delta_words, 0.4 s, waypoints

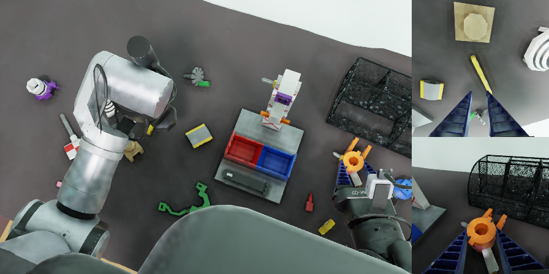R 319 849 233, -3 33 94, 100 0 4, 44. L -109 833 347, 0 98 20, -76 -13 64, 26. Camera 892, 0 95 33, 100 0 0

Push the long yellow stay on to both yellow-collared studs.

R right 0 close 11 L left 7 down 3 away 11 tipnear 3 ccw 20 tipright 6 close 1
